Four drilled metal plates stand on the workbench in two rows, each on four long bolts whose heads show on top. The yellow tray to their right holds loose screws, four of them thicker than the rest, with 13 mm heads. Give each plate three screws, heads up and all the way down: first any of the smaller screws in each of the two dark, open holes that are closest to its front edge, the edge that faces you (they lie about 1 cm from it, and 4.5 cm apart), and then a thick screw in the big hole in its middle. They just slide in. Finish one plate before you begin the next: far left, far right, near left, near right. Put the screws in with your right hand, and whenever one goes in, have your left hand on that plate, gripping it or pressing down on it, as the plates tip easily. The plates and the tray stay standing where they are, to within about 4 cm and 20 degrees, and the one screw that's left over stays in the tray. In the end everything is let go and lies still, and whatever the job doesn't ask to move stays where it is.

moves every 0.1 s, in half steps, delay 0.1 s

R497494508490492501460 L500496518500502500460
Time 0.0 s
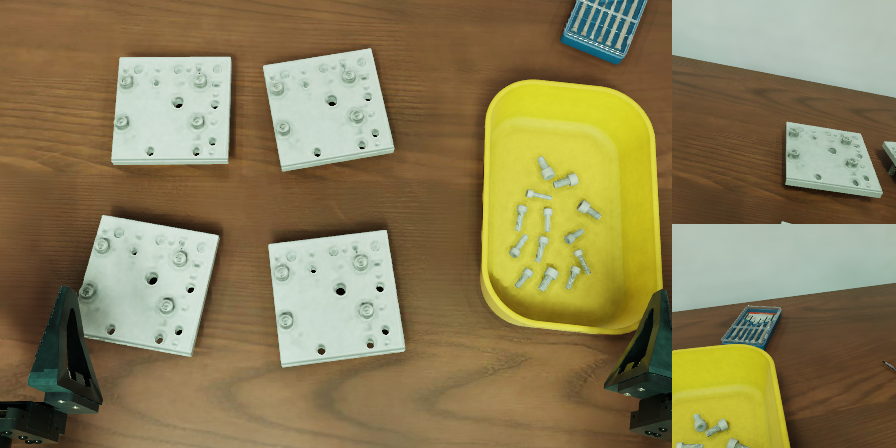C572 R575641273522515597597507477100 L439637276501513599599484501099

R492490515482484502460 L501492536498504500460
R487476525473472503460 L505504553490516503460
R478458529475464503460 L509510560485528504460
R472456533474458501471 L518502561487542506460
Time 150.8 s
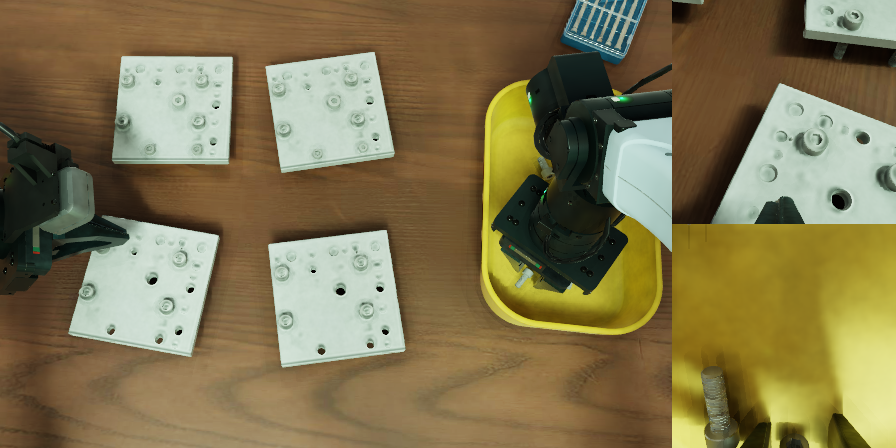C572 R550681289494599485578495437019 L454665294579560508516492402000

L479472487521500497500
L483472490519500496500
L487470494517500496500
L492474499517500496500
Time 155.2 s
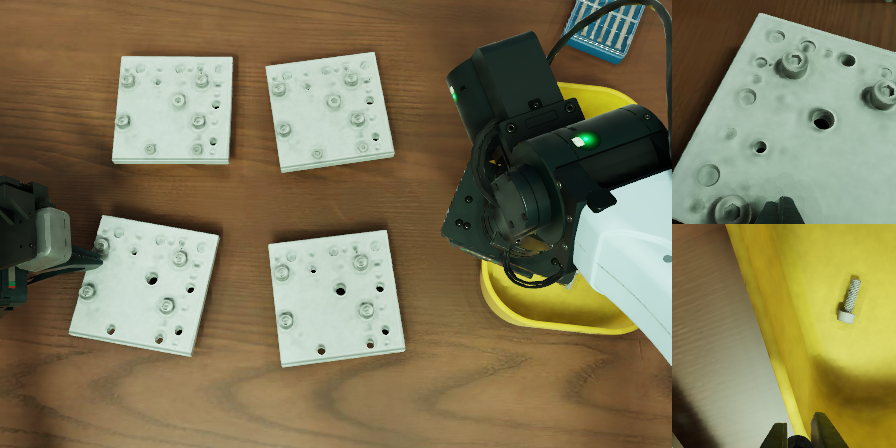C572 R535657291504598517594502465009 L448670290576565510514498401000

R433466485525480495500 L501534492488500498500
R434466483527480495500 L501536490486500498500
R429464487531480498500 L501538490486500498500
R435464488529482498500 L501536490488500498500
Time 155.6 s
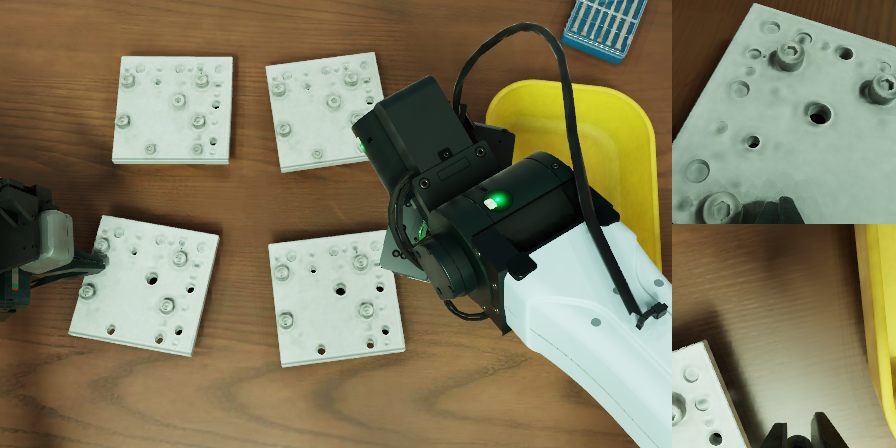C572 R522657289505596528598501480009 L448672290576564508514496401000

R433464485526482499500 L501530492490500499500
R429466487528480500500 L499528492490500501500
R433468485526482501500 L499528492490500501500
R434472483526480501500 L499528492490500501500
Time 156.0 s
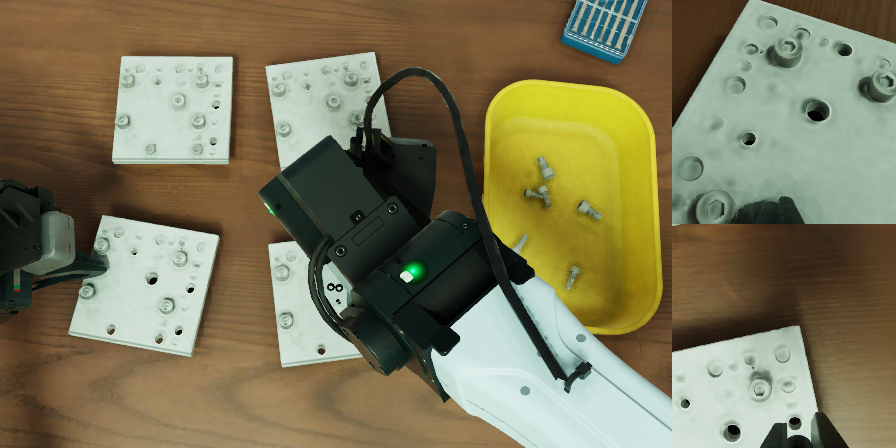C572 R509656287501591541600501495009 L448672290577564508515495401000

R431474485528478502500 L499528494492500501500
R435476486524480501500 L499526492492502501500
R436480484524478499500 L499526492490502503500
R429484485524476499500 L497526492491502505500
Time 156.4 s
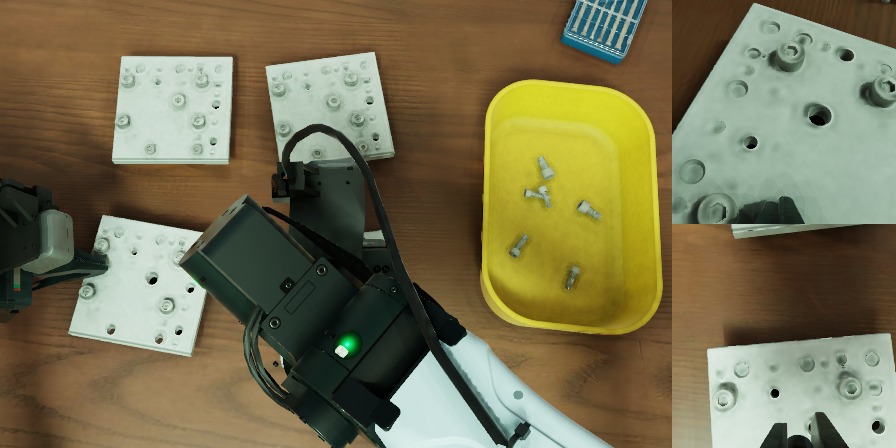C572 R498654286495585552600503506009 L448672290578562509515494401000

R436490484520478499500 L497526490493502507500
R436490482520476499500 L495526489491504507500
R430490483524476499500 L498526488491504507500
R436490482522476499500 L497524490493502505500
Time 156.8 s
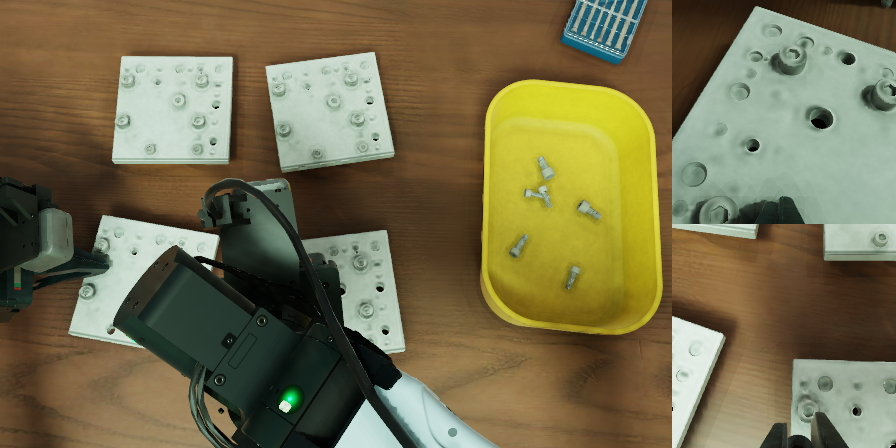C572 R485654285486578561598503519009 L449672290579561509516494401000

R436492480522476499500 L495524489493502507500
R432490483524474499500 L498524488491504507500
R440488484522478499500 L498524488491504507500
R438494480520476499500 L495524489493502507500
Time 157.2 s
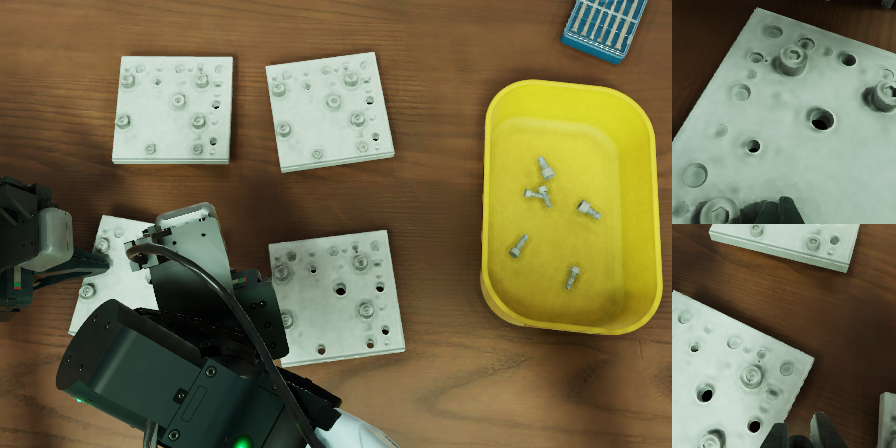C572 R473655283476570567595501532009 L449672290579561509516494401000

R432494479522474503500 L495524489493504507500
R436496480520476503500 L498524488491504507500
R441510474518474500500 L495524489493504507500
R446516477520476501500 L495524489493504507500
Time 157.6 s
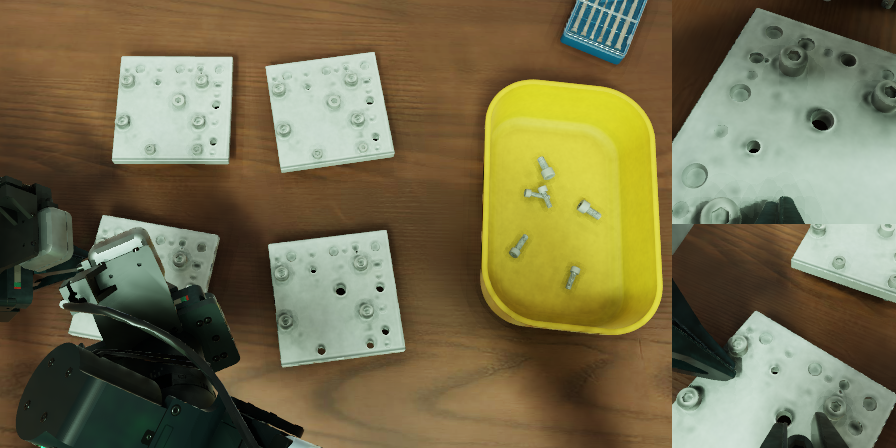C572 R461656281465561571590502543009 L449672290579561509516494401000

R450520478518476500500 L495524489493504507500
R470512480510482497500 L495524489493504507500
R482514484508486497500 L495524489493504507500
R484510486508488503500 L495524489493504507500
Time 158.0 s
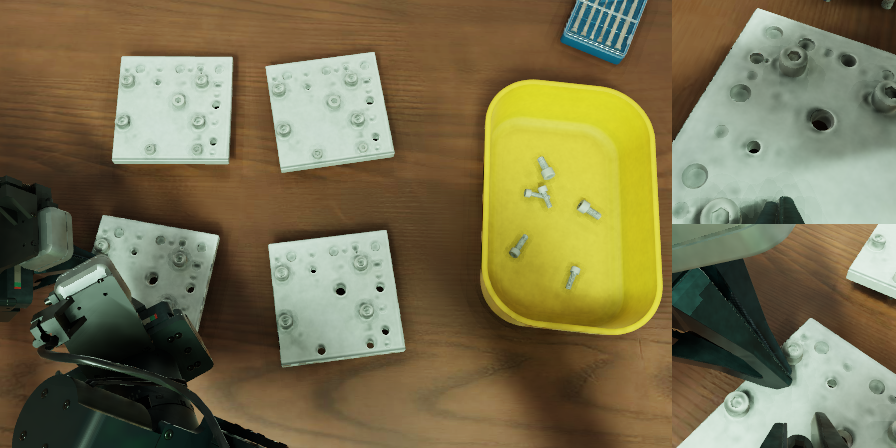C572 R455661280458554573586499551009 L449672290579561509516494401000

R484516484506488503500 L495524489493504507500
R488518480502488500500 L495524489493504507500
R486510482502488500500 L495524489493504507500
R484502482502488502500 L495524489493504507500
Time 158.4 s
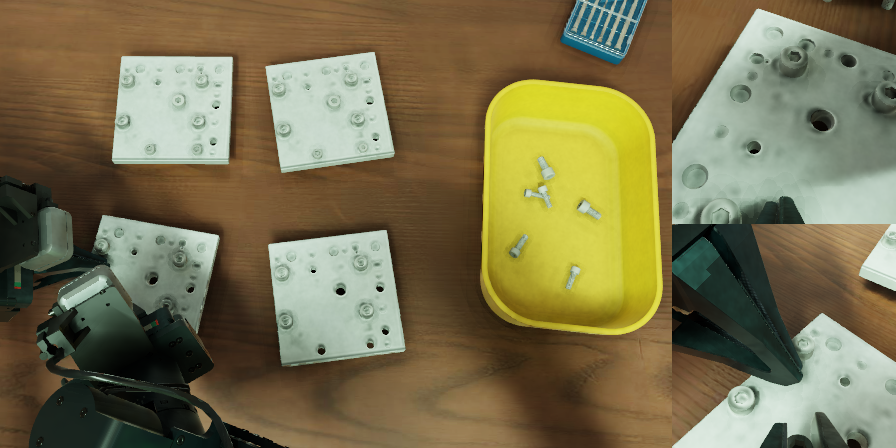C572 R455665280456552573585497553009 L449672290579561509516494401000

R482502482499488504500 L495524489493504507500
R482506480498488504500 L495524489493504507500
R483508478496488503500 L495524489493504507500
R484502480498490504500 L495524489493504507500
